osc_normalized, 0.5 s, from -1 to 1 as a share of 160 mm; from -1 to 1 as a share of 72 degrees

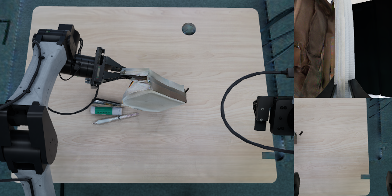R 279 -283 314, 47 -2 -88, -1 -100 2, 98. L 399 45 170, -11 -97 -20, 98 -14 14, 12. Camera 143 2 867, 26 -1 -96, 0 -100 2

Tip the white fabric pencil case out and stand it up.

[0.000, 0.000, 0.000, 0.000, 0.000, 0.000, -1.00, 0.079, -0.026, 0.160, -0.045, -0.424, -0.069, 1.00]
